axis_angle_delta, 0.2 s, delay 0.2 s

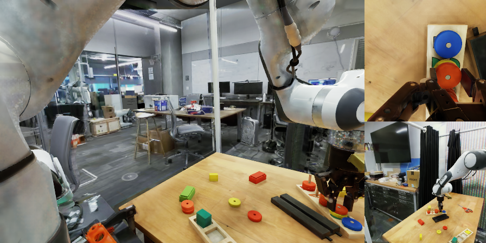R 631 -237 39, 0 0 -100, -74 68 0, 35. Camera 43 -293 366, 64 74 -20, 76 -65 -3

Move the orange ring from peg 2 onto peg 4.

position: 1.0 1.5 5.0; rotation: 0.79 0.61 -0.07 0.3; gripper: 0.0
